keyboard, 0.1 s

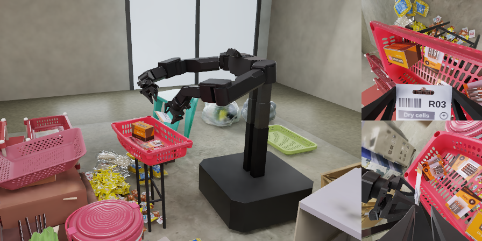R -156 536 1797, 35 65 -68, -81 57 13, 23. L -67 627 1764, -48 80 37, 49 59 -64, 75. Camera 797, 0 34 94, 100 0 0

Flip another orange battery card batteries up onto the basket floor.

R> r3 s4 e1 l1 L> r2 e2 x12
